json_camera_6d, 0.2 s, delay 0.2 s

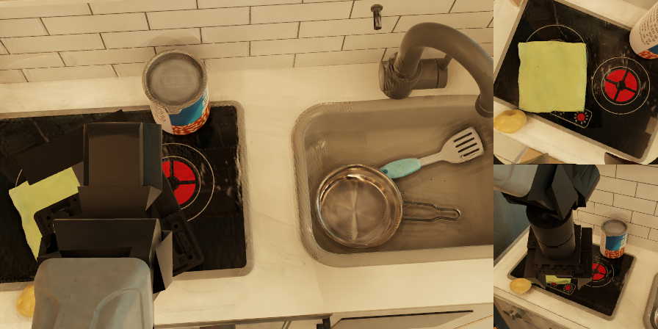R -103 103 745, -18 0 98, 89 -42 17, 65. Camera 811, 0 -29 -96
{"arm": {"position": [-0.103, 0.103, 0.745], "rotation": [-0.415, -0.906, -0.078, 0.891, -0.422, 0.167], "gripper": 0.065}}

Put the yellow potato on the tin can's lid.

{"arm": {"position": [-0.158, 0.103, 0.732], "rotation": [-0.139, -0.961, -0.239, 0.985, -0.159, 0.067], "gripper": 0.064}}
